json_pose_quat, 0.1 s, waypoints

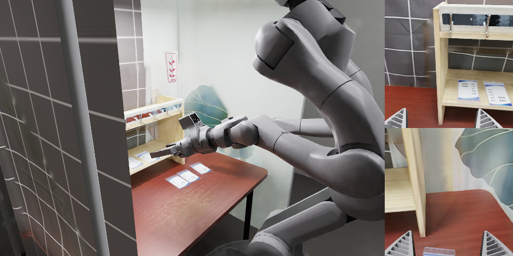R 414 -212 148, 86 -19 -47, -22 -98 0, 81. L 381 182 268, 90 1 -43, 1 -100 -1, 78. Camera -203 809 668, 54 -77 -34, -82 -58 0
{"right": {"position": [0.414, -0.212, 0.148], "rotation": [0.056, 0.851, -0.096, 0.513], "gripper": 0.081}, "left": {"position": [0.381, 0.182, 0.268], "rotation": [0.006, -0.845, 0.000, -0.535], "gripper": 0.078}}

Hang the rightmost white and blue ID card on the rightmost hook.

{"right": {"position": [0.431, -0.201, 0.118], "rotation": [0.051, 0.847, -0.083, 0.522], "gripper": 0.075}, "left": {"position": [0.364, 0.206, 0.288], "rotation": [0.000, -0.855, 0.003, -0.519], "gripper": 0.079}}
